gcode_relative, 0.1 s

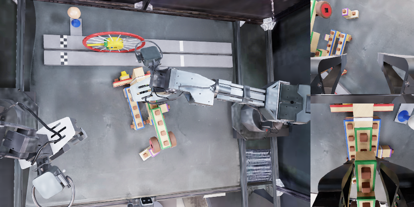R 74 21 165, 0 0 -100, 27 -96 0, 31. L -59 237 248, -16 -56 -81, -51 75 -42, 49. Camera -4 197 870, 7 -27 -96, -2 -96 27

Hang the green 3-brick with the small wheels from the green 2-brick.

T1 G91 G1 X-0.6 Y0.2 Z0.0 A0.0 B0.0 C0.0 S0.0
T2 G91 G1 X0.0 Y0.0 Z0.0 A0.0 B0.0 C0.0 S49.6
